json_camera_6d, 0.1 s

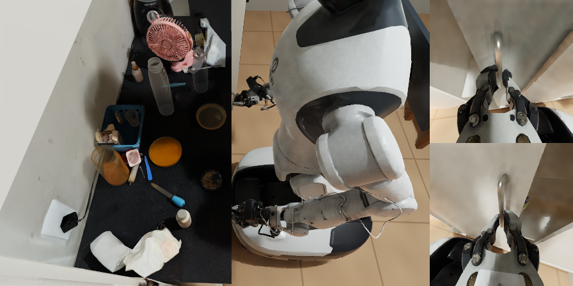R 89 -187 1223, -95 30 2, -25 -84 49, 9. L 48 258 970, -98 -4 22, 14 -86 49, 9. Camera 1216, 0 -49 -87
{"right": {"position": [0.089, -0.187, 1.223], "rotation": [-0.166, -0.457, -0.874, -0.254, -0.836, 0.486], "gripper": 0.009}, "left": {"position": [0.048, 0.258, 0.970], "rotation": [-0.166, -0.514, -0.842, 0.143, -0.857, 0.495], "gripper": 0.009}}

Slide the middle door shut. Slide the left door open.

{"right": {"position": [0.090, -0.243, 1.254], "rotation": [-0.169, -0.462, -0.871, -0.171, -0.856, 0.488], "gripper": 0.004}, "left": {"position": [0.051, 0.236, 0.984], "rotation": [-0.172, -0.507, -0.845, 0.149, -0.861, 0.487], "gripper": 0.005}}
